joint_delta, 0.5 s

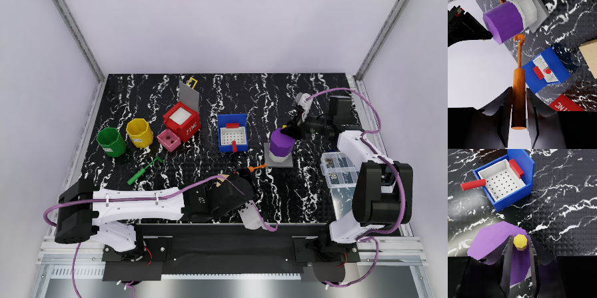R joints -3 89 56 -9 -57 -37, 378 -190 148, 44 82 -38, 88 -47 1, 15. L joints -79 81 57 -17 -26 81, 183 -45 191, 56 -58 -59, -25 56 -79, 16. Camera -176 11 952, 51 1 -86, 0 -100 -1

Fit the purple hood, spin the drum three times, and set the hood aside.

R541482467557535557485 L500500500500500500484
